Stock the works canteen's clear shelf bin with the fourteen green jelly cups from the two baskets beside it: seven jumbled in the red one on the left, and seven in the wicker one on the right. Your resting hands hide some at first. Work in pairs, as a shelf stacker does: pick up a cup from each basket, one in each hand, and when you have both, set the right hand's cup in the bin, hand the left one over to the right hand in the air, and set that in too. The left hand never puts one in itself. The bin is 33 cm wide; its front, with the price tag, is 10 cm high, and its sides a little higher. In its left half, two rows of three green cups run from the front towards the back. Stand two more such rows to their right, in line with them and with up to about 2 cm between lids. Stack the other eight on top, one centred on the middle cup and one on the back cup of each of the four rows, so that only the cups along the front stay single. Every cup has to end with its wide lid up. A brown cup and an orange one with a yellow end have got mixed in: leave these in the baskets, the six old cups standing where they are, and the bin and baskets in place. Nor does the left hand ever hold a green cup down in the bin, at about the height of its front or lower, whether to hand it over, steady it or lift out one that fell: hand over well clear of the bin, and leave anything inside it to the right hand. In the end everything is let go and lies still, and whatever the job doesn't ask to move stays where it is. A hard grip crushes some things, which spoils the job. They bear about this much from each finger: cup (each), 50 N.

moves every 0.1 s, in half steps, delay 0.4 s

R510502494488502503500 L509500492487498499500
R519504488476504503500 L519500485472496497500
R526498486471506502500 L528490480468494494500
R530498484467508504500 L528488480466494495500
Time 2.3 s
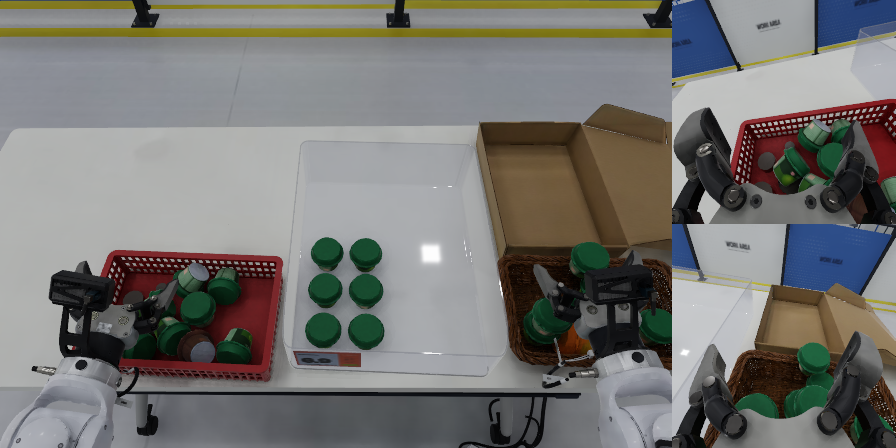C554 R585648343495503600599486506120e593640200 L424653341510509599598517489120e414637200

R529494482468508506500 L531490478465494494500
R529494482470506505500 L533486481465494494500
R528494485469506503500 L533486481465496494500
R532492487469508503500 L533486481465496494500
R530492488470508505500 L533488481465494494500
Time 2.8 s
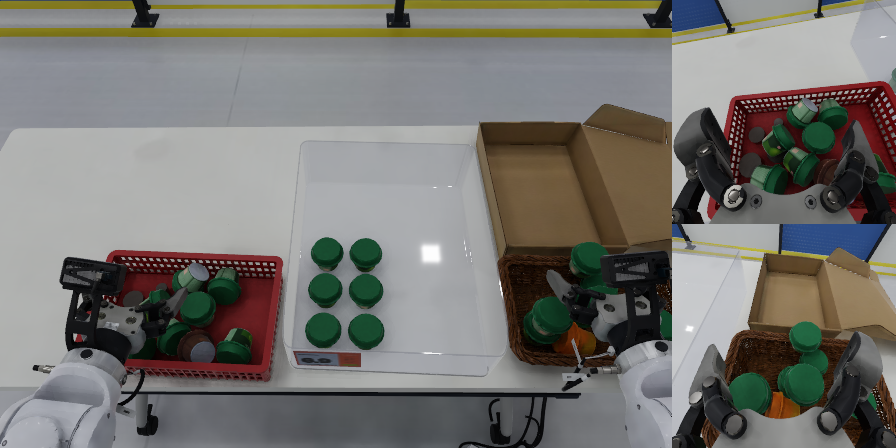C554 R591649339499528596600491504120e596638201 L429654336505538593599510491120e414638202

R530492488470506505500 L533486484468496494500
R517490494482504502500 L525486494482498497500
R517490497485504502500 L518490495486498497500
R515500490481504503500 L518496491483498496500
R520496494482504502500 L516494492483498496500
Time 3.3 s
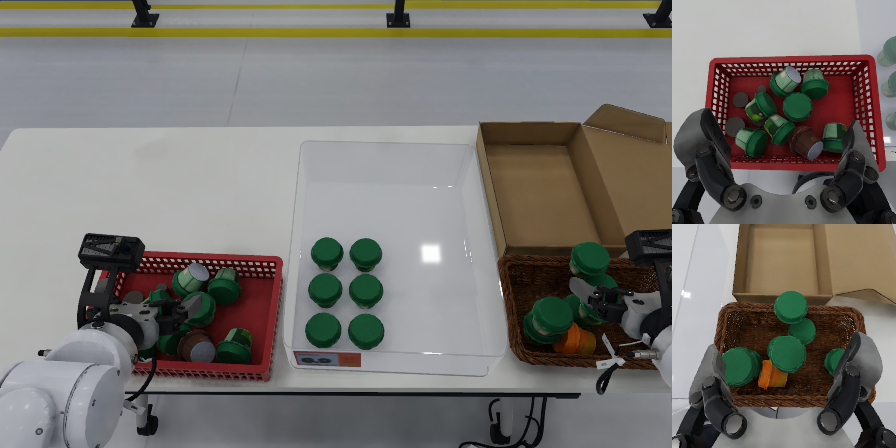C554 R598650335503557582600496499120e602636206 L436653330503567574600502494120e414639212

R512498497489502502500 L512496497489498498500e477488531
R512498497489502502500 L507498500e470484516
R515502493485504502500
R516498495484504501500
R511500495487504501500e531476518
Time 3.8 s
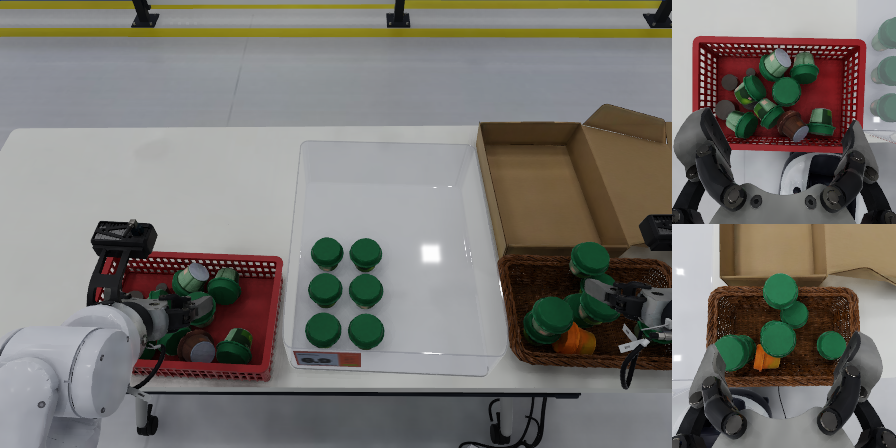C554 R601650333503567574600498498120e606634212 L439652329503575566600499497120e414639220

R506500498494502502500e524480508 Le479488504
Le479488504
hold
hold
hold
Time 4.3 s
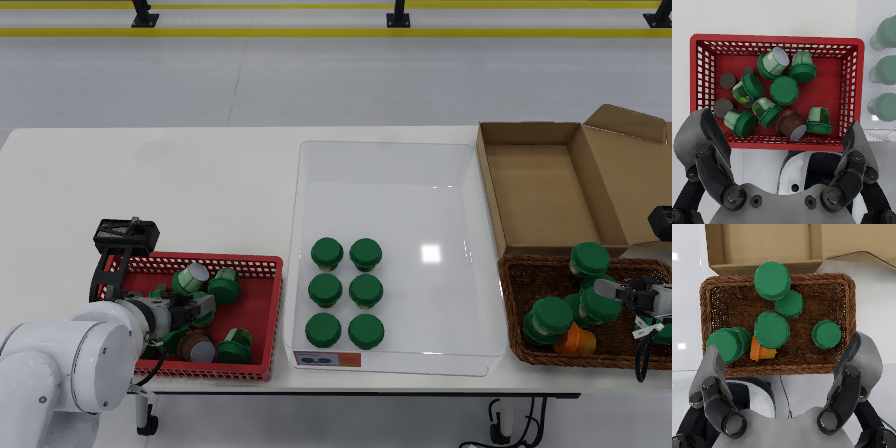C554 R604650332504575566600499495120e609631216 L440652329503576565600499497120e411637222

hold
hold
hold
hold
hold
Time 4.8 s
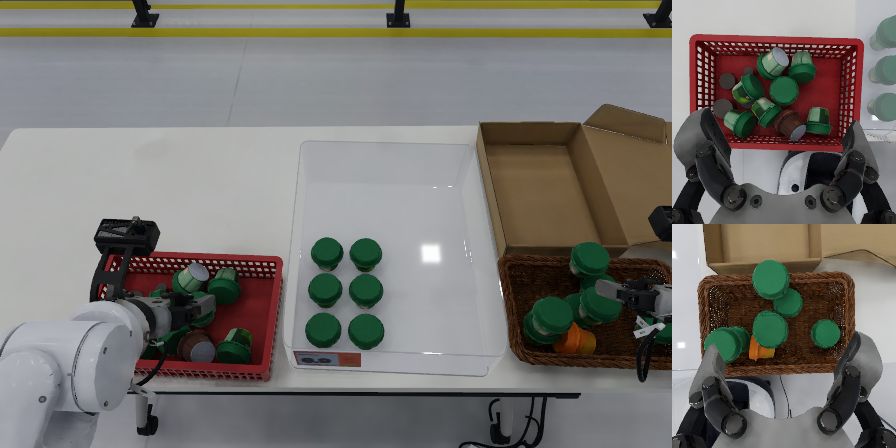C554 R604651332504575566600499495120e610630216 L439652329503576565600499496120e409636222

R500502514497488499493 L486508497488506500493
R501504528494476499493 L472516494478512502493
R507504538492470498486 L454518498472514504486e447460540
R510506541492466498486e537456548 L454520498469516503486e441450545
R510508541492466498486e535452551 L448520497467516504486
R513512539491468496486 L454522494467516504486
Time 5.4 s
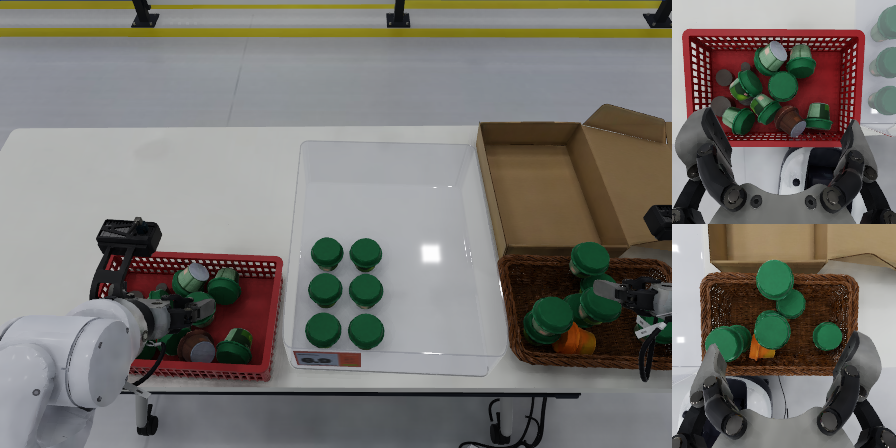C554 R603651334498576565600499504114e612628219 L438654328506581558600499491115e406633225

R500528538492478498486 L452522495467516504486e436416548
R496540538494488499486 L452524495467516504486e444412550
R491530523497494499486e498492523 L450524496467516504486
R497510507498500501490e509488506 L452524495465518505486
R503500501500502500495 L452524495467516504486e483424556
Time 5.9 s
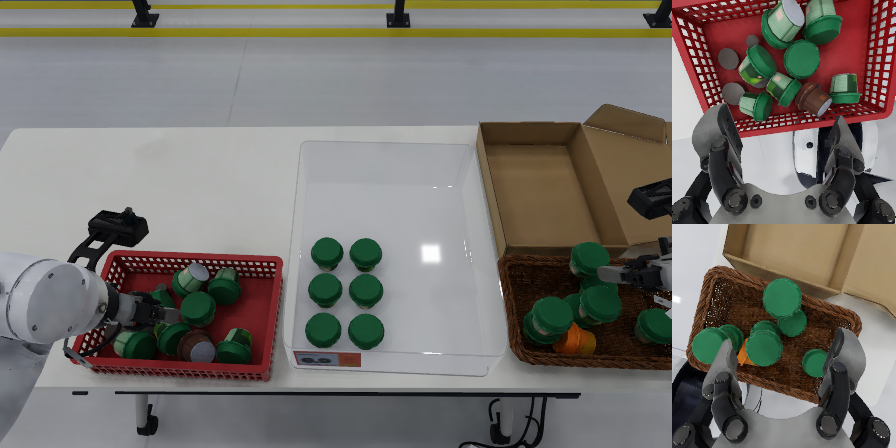C554 R604654344482581557595498532091e617621230 L428660326512594531597495477091e394620236

L450520496473512505487
L463516497480508506492
L482518497489506502500
L494522499
Re509490499 L498522497e498486508
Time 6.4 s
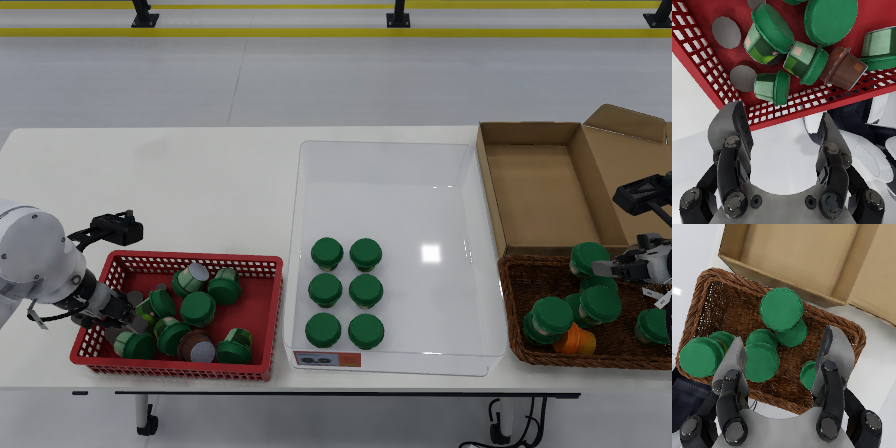C554 R603658346481581555594499534077e617619234 L417666325512599502593489465068e386603247

Re511488498 L500520496497502502500e496480509
L493516497
L497516499
L500516500
L501516497497502499500e501486509
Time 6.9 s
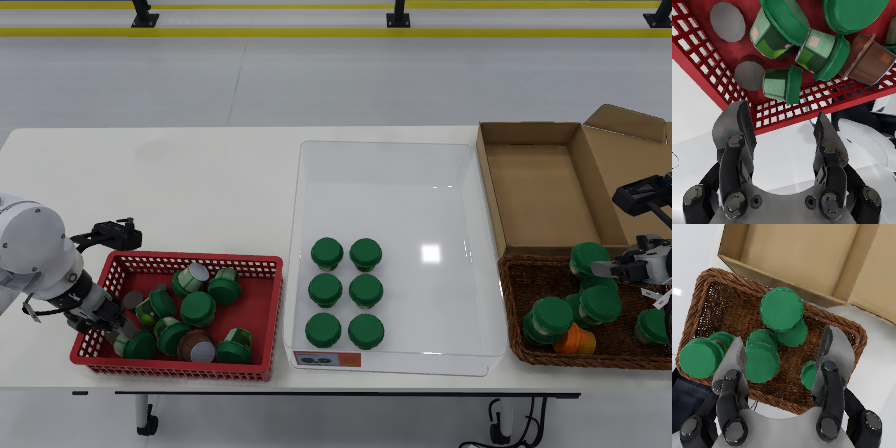C554 R603658346481581555594499534077e617619234 L414670324511599496592488463065e386598251

L501510497e500484507
L494502499
hold
hold
hold
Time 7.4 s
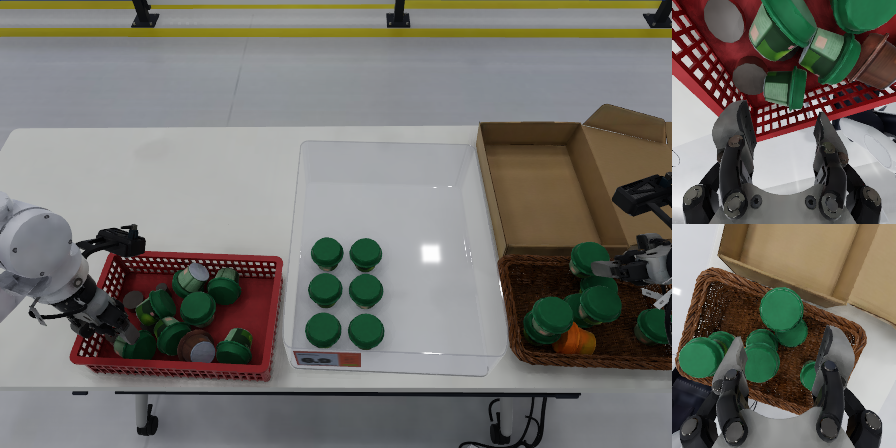C554 R603658346481581555594499534077e618618234 L414673324511599495592488462065e387596253

R496514512 L504516500500504500500
R492528521 L508534497501506502500
R489538524 L508546495499506503500
R492536521 L506542494
R495530518 L504534495e505498508
R496524512 L502528496500502500500e503494508
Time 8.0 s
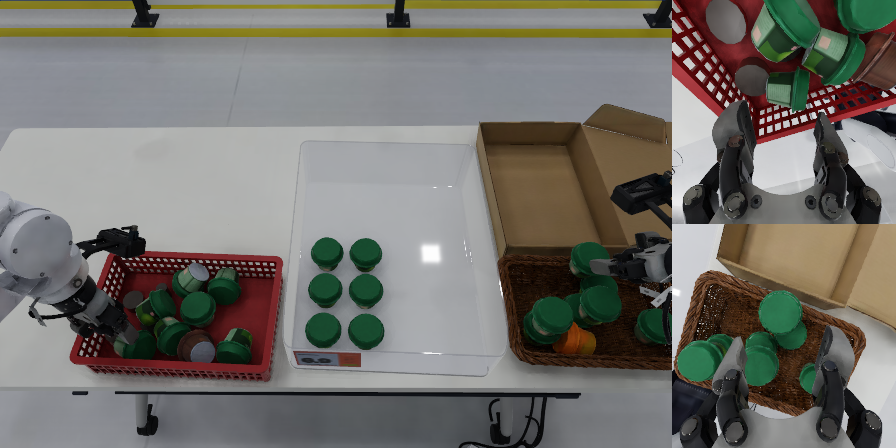C554 R602661349481581556594499534077e617619236 L414677324510599495591489460065e387595253

R496520509 L501520497
R496516509 L501516497
R498516508 L503516498
R497514507 L503518498
R497516507 L503518498
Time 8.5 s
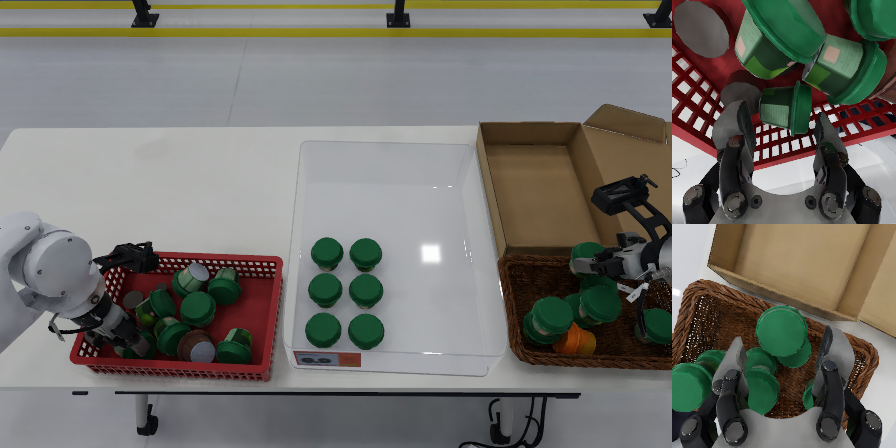C554 R601667353481581556594499534077e614620239 L415684323510599495590489459065e388597255

R495516508 L503516498
R498510504 L501510497e502492506
R500506500 L502506499e502490506
hold
hold
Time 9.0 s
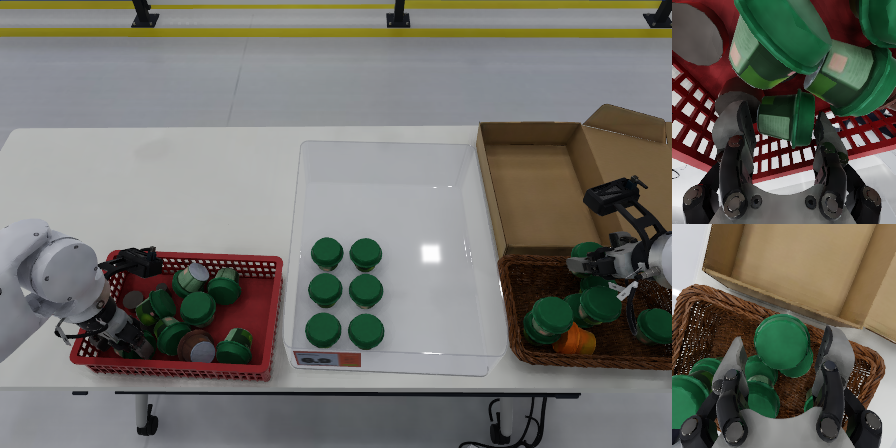C554 R600670355481581556594499534077e612621241 L415687323510599495590489459065e389597255

hold
hold
hold
hold
hold
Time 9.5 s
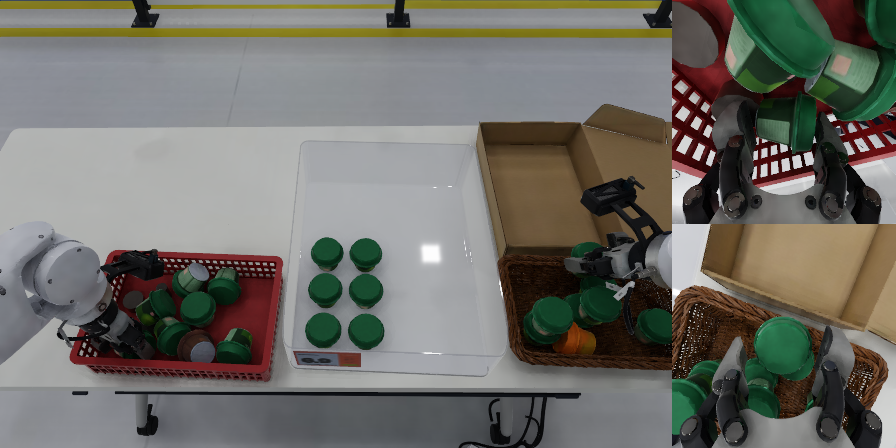C554 R600670355481581555594499534077e612621241 L415688323510599495590489458065e389597256

R500500500500498500493 L500500500500502500493
R500500500500498500493 L500498500500502500493
R501498502500500500486 L500498500500500500486
R500498500500500500486 L500498500500500500486
R500498500500500500486 L499498498500500500486
R500498500500500500486 L499498498500502500493
R501480494500500500486 L500478500500500500493
R505462490500500500493 L500458500500500500493
R501432487502500499493 L519430504501500494490e486464500
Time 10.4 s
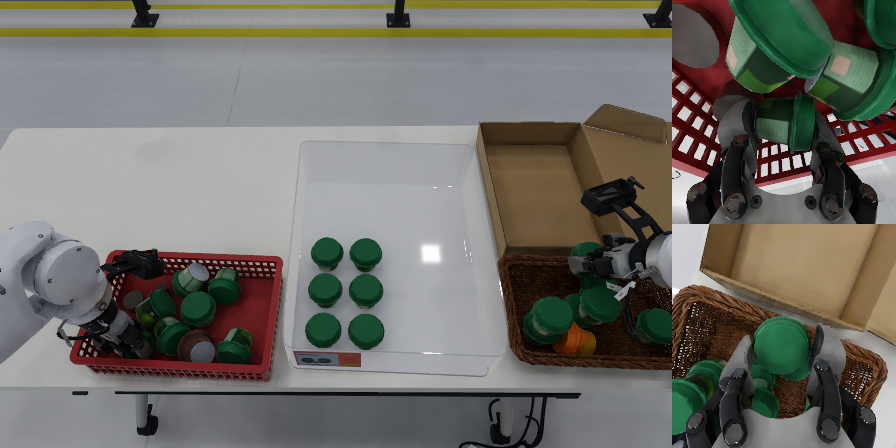C554 R600670355481581555594499534060e612621241 L415688323510599495590489458055e389595256

R496414486502500499493 L539416506500500488490e487462501
R468422499502496499490 L549432509500500481490
R449442509 L550458508498498475490
R436456512501494502490 L546472506498498475490
R432470512503492501490e495490522 L539476506498498475490
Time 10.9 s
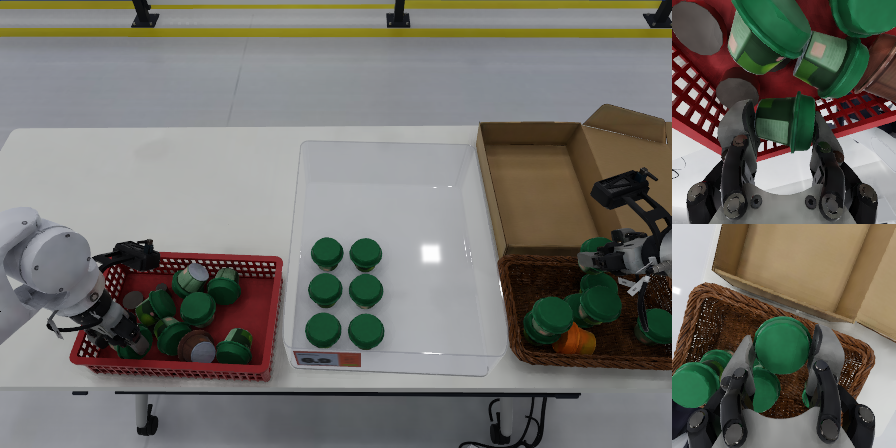C554 R600659352481582554594499534060e613619241 L419676323513599494590485458055e387593255

R429480514503492501490e493490523 L538480504497498473490
R425488512500492500490 L535482506496498474490
R450492508 L520490506498498485490e503490508
R452492509502496499490 L522488505498498485490e503488508
R443496510501496497490e491492523 L528484503496498479490
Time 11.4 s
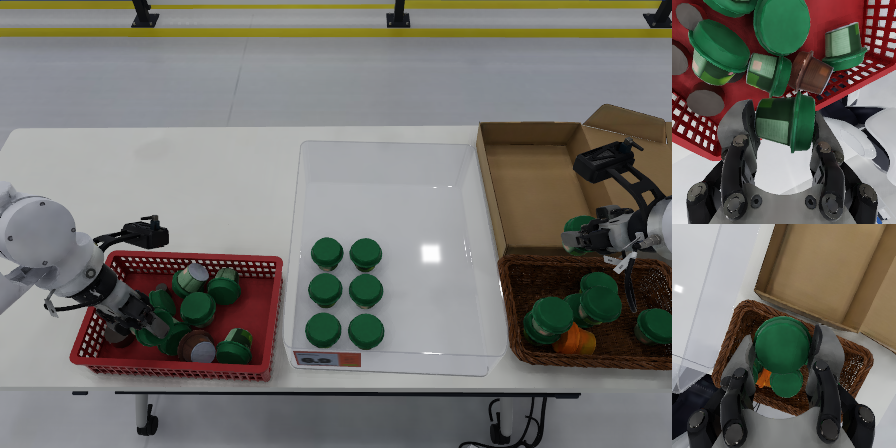C554 R586650355478581554592499538060e612618245 L431668324536593492584465460055e387590256

R420494513500492500490e485490528 L534482505497498473490
R452494509500494500490 L521490503499498484490
R452498509501494502490 L524488504498498485490
R443500510500496500490 L538480507496498479490
R422500511500494500490 L544478505496498474490
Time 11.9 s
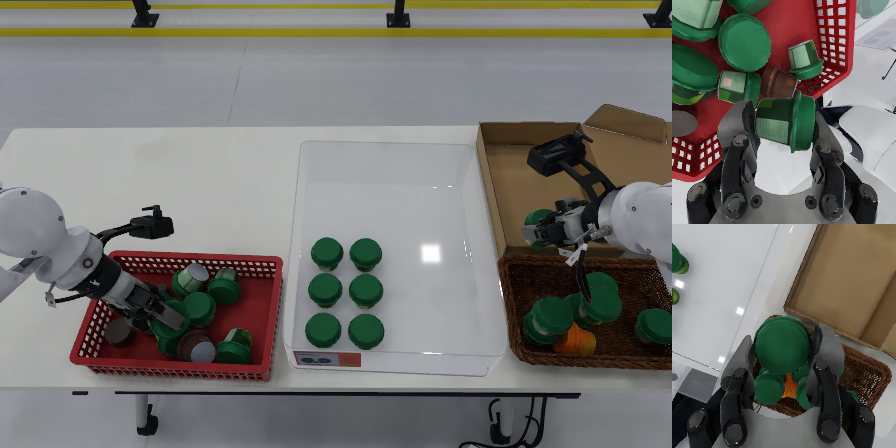C554 R569649357476582553590499543060e608617251 L439664325554584490576447462055e388591257

R455498507e491490520 L524488504498498485490e504494507
R458502508500496500490e493488519 L527486505498498485490e505492508
R448504512501496497490 L539478506496498479490
R423506513502492499490 L549476507496498474490
R453504508 L528486503498498485490
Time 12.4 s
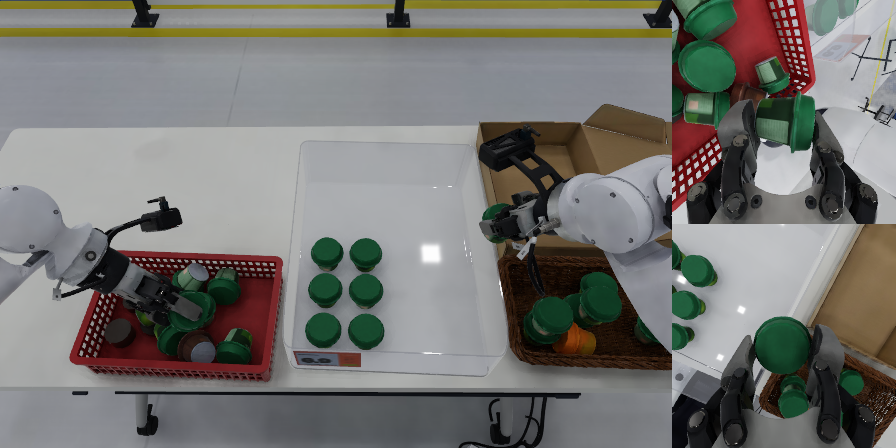C554 R556649359474581552589499546060e602617257 L447660326567574489567434465055e390592259

R459510510500496500490 L532482506498498485490
R446516513500496500490 L549472507496498479490
R425520512500494500490e465494527 L561470506496498474490
R458512508e485490517 L535484504498500485490
R473526505500496500490 L536482505497498488490
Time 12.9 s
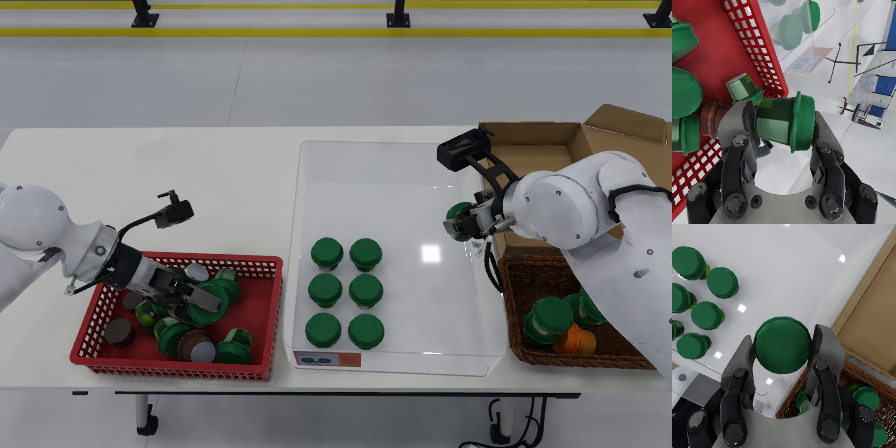C554 R543651361472581551587499550060e597616262 L457654327579561488555423468055e392593261

R472546508 L555470508494498483490e514498515
R463562505 L569464508493498478490e519500519
R476544499499498498490 L543480504497498488490
R487538499 L538480504497498492490
R494538502 L551472506495498492490
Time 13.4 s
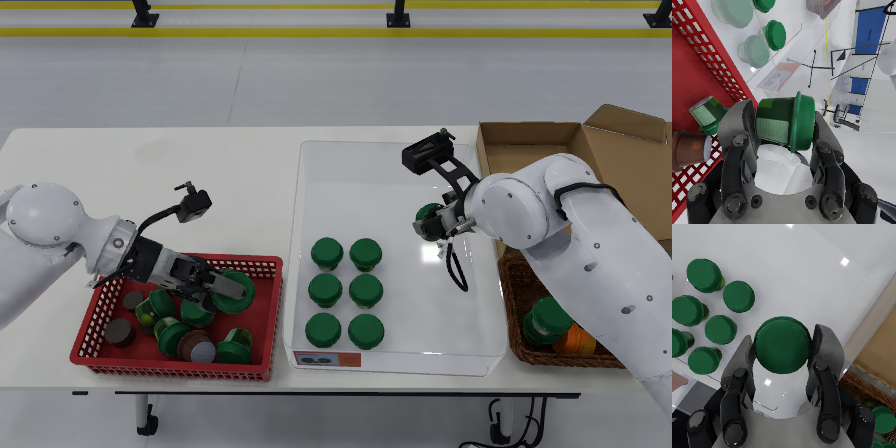C554 R532656364470581551585499553060e592616265 L468648328587548487543414472055e395595263

R493546497 L560468505496500490490
R494538499 L548472505497498492490
R497522499 L527484505
R499510498 L523486502
L524484504498500497490
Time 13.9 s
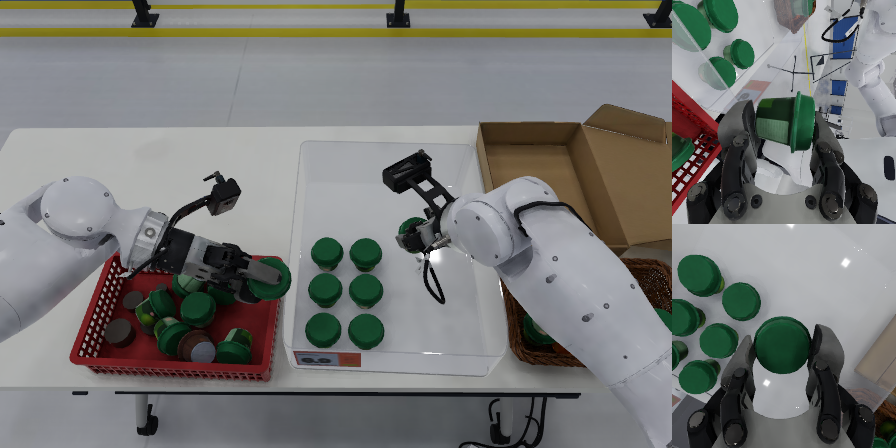C554 R528667364470581550585498553060e588619265 L481642329591539486535410476055e399596266

L527482502
L521486503
L517488504
L518488503501498497490
L515490502
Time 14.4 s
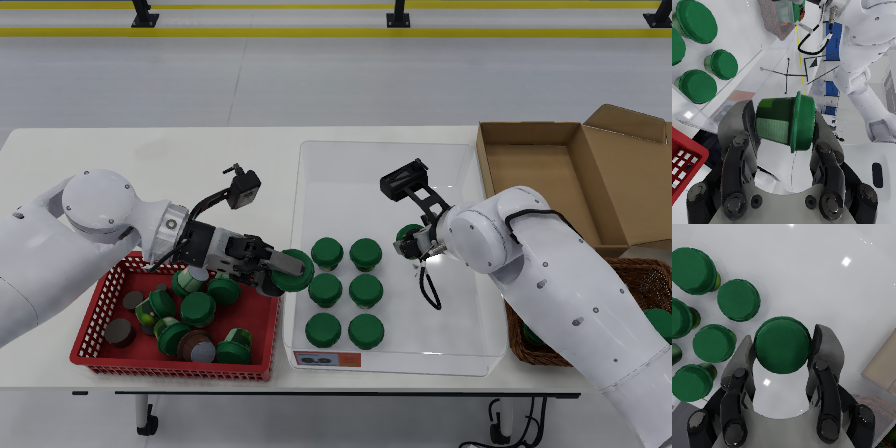C554 R528669364470581550585498553060e587620264 L487639330592537486533408478055e401596268

L515490502
L513492501
L510492501
L506494501
L503496501
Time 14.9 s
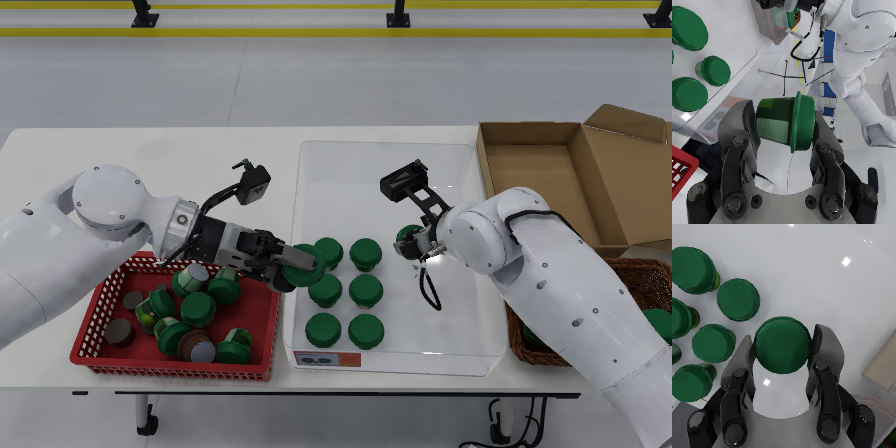C554 R528670364470581550584498553060e587620264 L490637331592536487533408479055e402596268

L503496501
L503496501
hold
hold
hold
R494516506501494502490 L515492502498500501490
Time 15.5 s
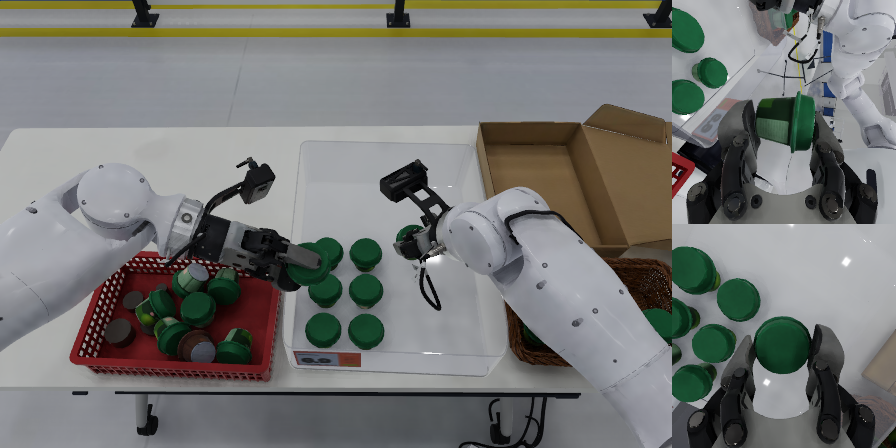C554 R528670364470581550584498554059e586620264 L491637331593536487532408478055e402595269

R489534512500488504490 L531484504497498502490
R492544510499488503490 L540478503
R497538507500492500490 L534482502498500501490
R499532506500494500490 L529486501497498502490
R499526506 L522490501
R500518504500498500490 L516492499
R499512503 L509498499
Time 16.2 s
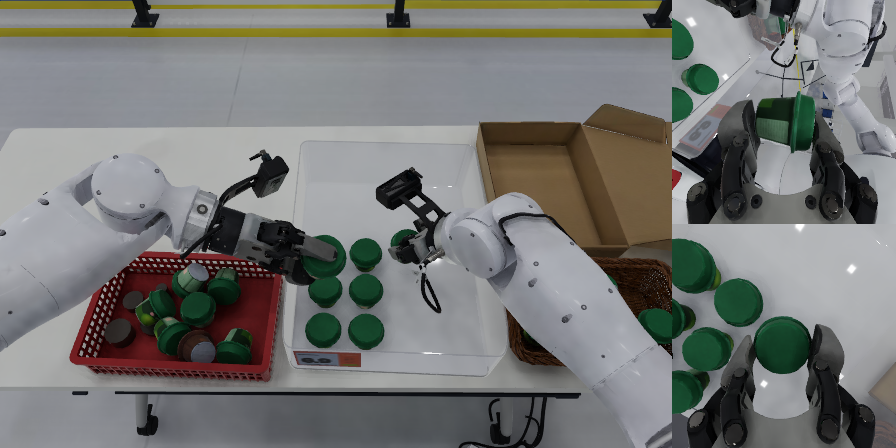C554 R526677365464580548580500560059e584620265 L498633332592536488534408481055e404595271

R499512503
R501512502
R501514502
R501514502
R500510500
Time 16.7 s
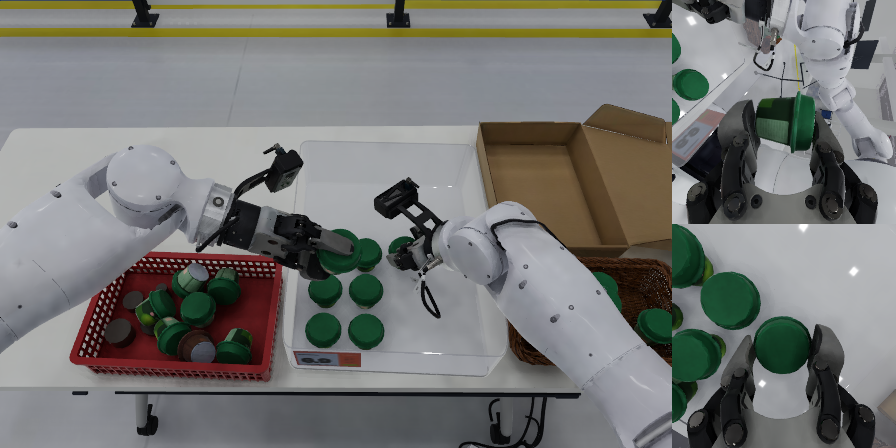C554 R525682366463580547579500562059e582620265 L501631332592537488534408482055e405594272

R502506499
R502506496
R502506496
R502506496
R502504496
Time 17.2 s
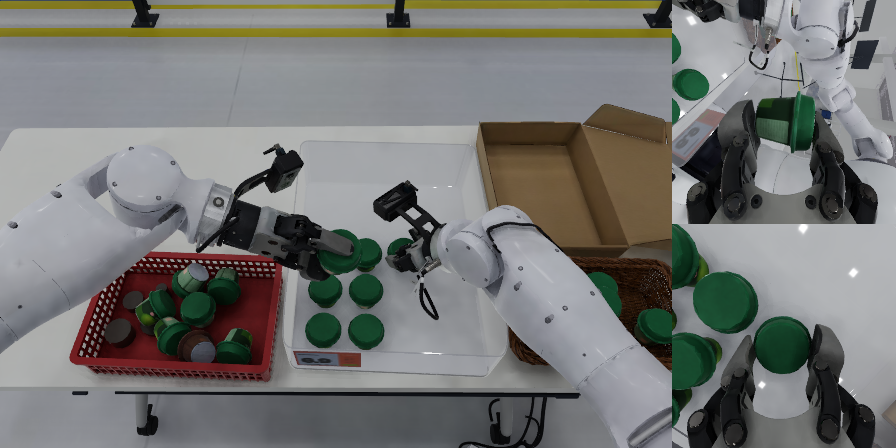C554 R525684366463580547579500562059e581620266 L501631332592537488535408482055e405594272

R503504498
R502504496
R502504496
R503504498499500498514
R503504498499500498508
R503482498500500500505
R501454502
R498430501
R496418500
R498416504
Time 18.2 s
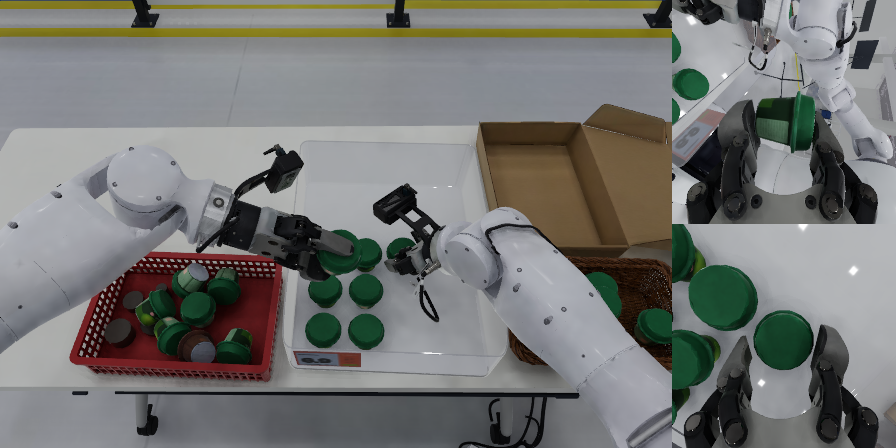C554 R526683365464581546579500562068e583620265 L501631332592537488535408482055e405594272

R497420492503494501500
R499422479499492498500
R498418475499492498500
R494440487
R497444483503494501500
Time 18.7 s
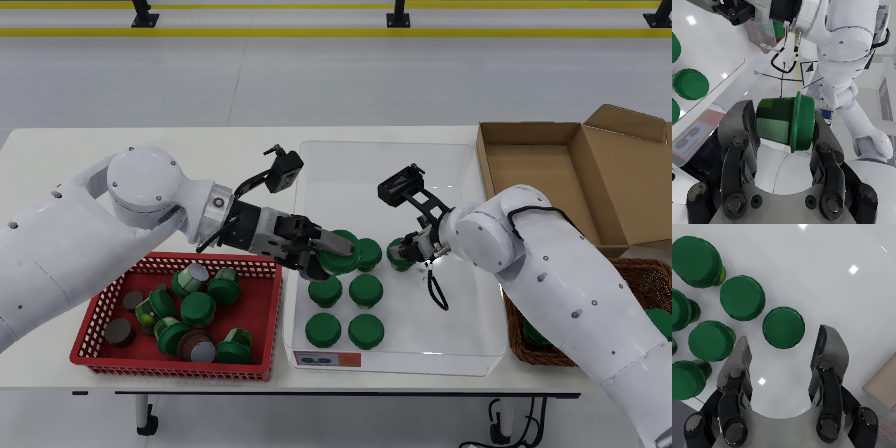C554 R527668362464582544577500563068e588618265 L501631332592537488535408482055e405594272

R500440469499492498500
R500424467499492498500
R495444482
R498444482503494501500 L509502504
R500440469499492498500 L519502507
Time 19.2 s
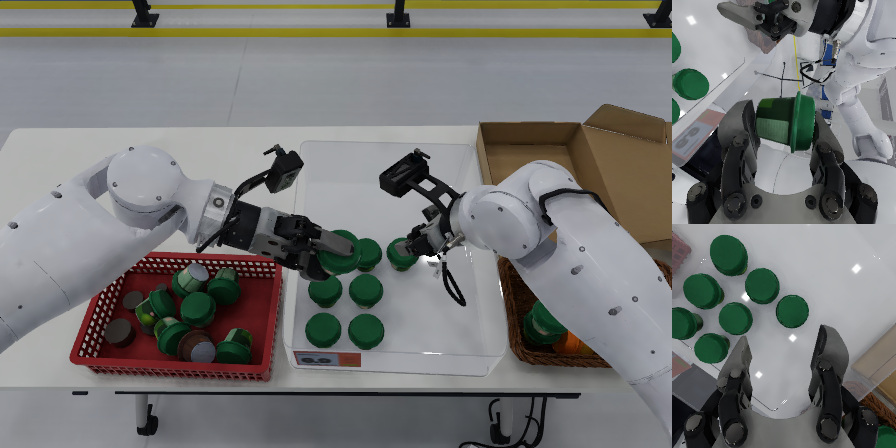C554 R528654355463584540574500568068e593615265 L501631332592537488535408482055e406594272

R500422467501490497500e534456509 L523504509
R497444481502494499500e532454510 L513504509
R503448482502494496500 L522506512
R499442468499492498500 L535508518
R499426465499490498500 L546510516
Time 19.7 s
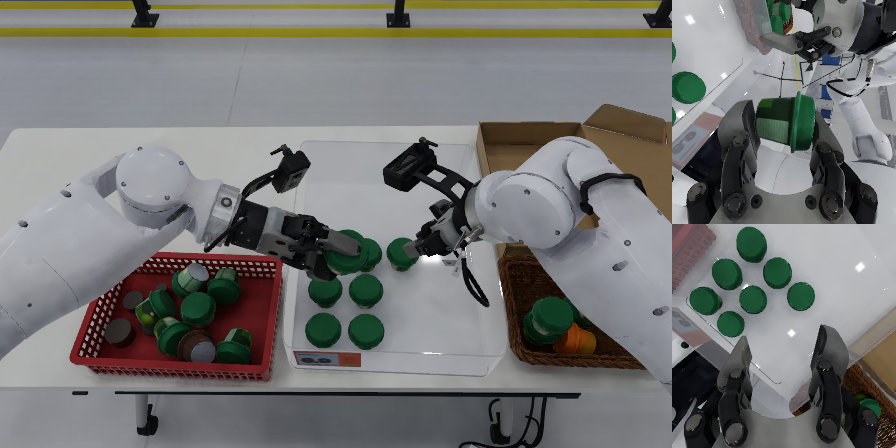C554 R528641347462585536569501572068e598611265 L505632332592536488534408482055e409595274

R500448481e526452507 L526506514
R498454485503496501500e529446505 L530508517
R505458482502496496500 L539508520
R499456479501494497500 L545508514
R498462485 L531508516
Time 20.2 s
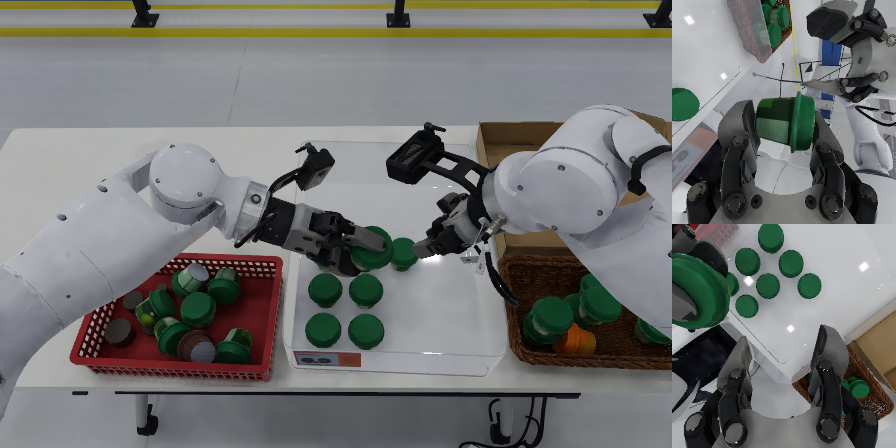C554 R528630340462587532565501576068e603603267 L514634335592536488534408482055e416596277

R498474494e518460503 L515506512
R497484499e522454501 L511504510
R502494503 L514502510
R498494501 L518502510
R496492500 L514502510
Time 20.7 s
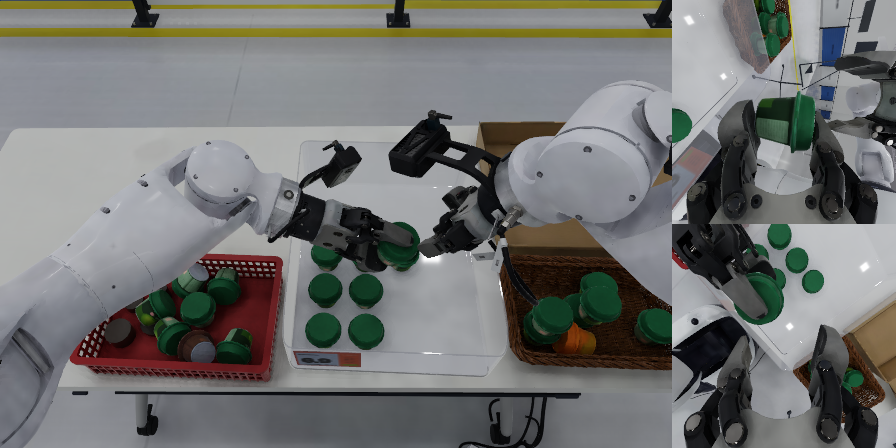C554 R528624336462587530563501577068e606596267 L522635337592536487534408482055e423596279

R496492500e512464500 L510504508
R496494500e514458500 L510504508e517508501
R507498503 L511502507e520508502
L510500508
L503500505
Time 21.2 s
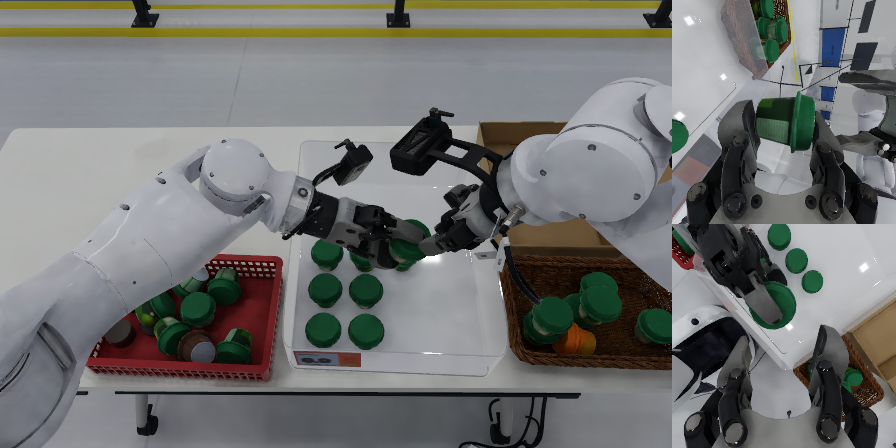C554 R528623336462587531563501577068e609591267 L526636339592537488534408482055e428597280

Re506478498 L498500504
Re506478498 L497500502
R504500502 L497500502
L497500502
hold
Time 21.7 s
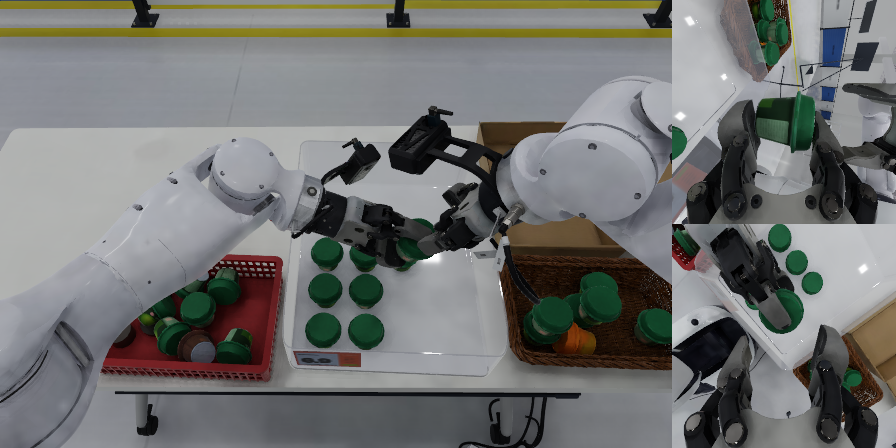C554 R528623336462587531563500578068e610587267 L528637340592537488534408482055e430598281

hold
hold
hold
hold
hold
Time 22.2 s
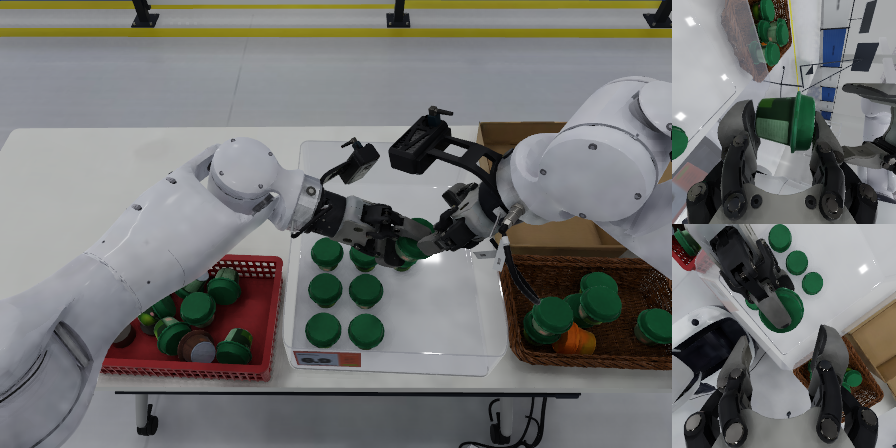C554 R528623336462587531563500577068e611585267 L527637340592537488535408482055e430598281

R492514505
R484528512
R481538512
R485538510e489498509
R486532509e491492508
R490524506
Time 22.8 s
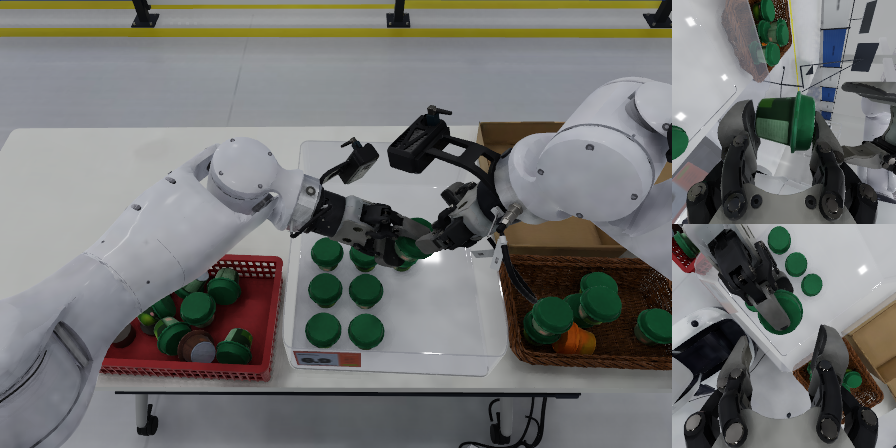C554 R527625338462587532563500577068e610585268 L527637340592537488535408482055e430598281

R492516505
R493514504
R495518503
R492518503
R492518503
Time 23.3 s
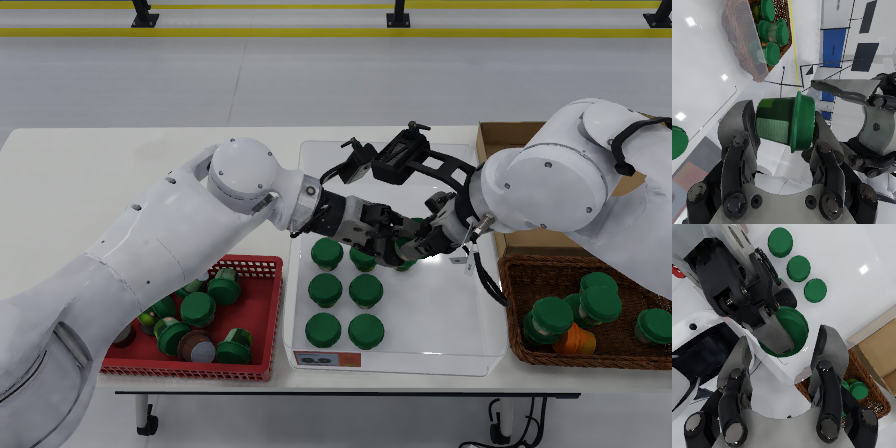C554 R524631340462587531563500577068e607586269 L527637340592537488535408482055e430598281

R494516502e496492505
R498512501e499490503
hold
hold
hold
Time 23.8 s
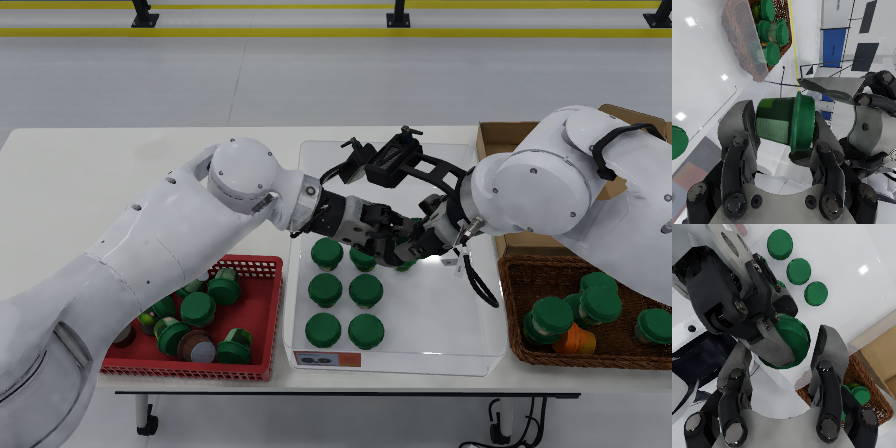C554 R522635341462587531563500577068e606586270 L527637340592537488535408482055e430598281

hold
R500500500500498500493
R498500501500498500493
R500500500500500500486
R500500500500500500486
R500500500502500499486
R500500500502500499493
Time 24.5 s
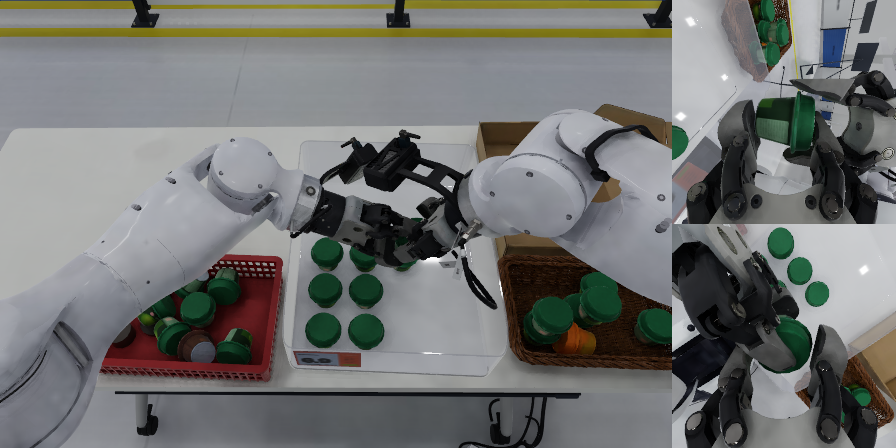C554 R522635341462587531563500578062e606585270 L527637340592537488535408482055e430598281

R500500500500500500493
R500500500500500500493
hold
L500500500500500500514
L500498500500500500514
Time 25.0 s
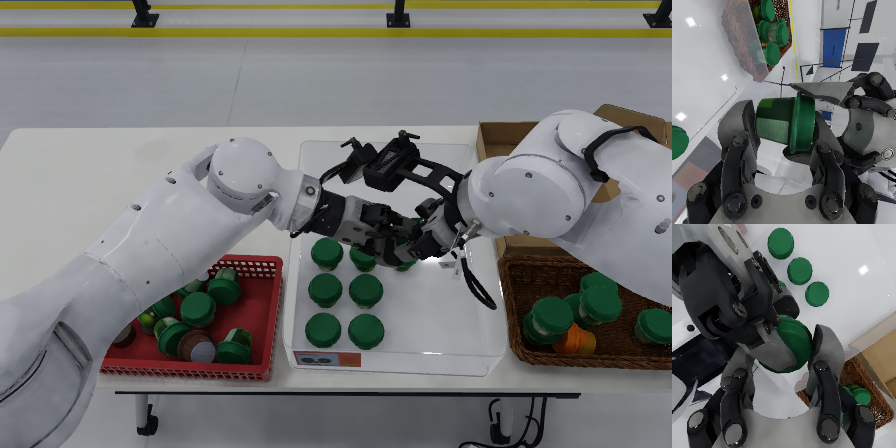C554 R522635341462587531563500578060e606585270 L527637340592537488535408482055e430598281

L500498500500500500511
hold
R518498498 L479492504
R533498496 L459484507
R536514508498500497490 L438482511
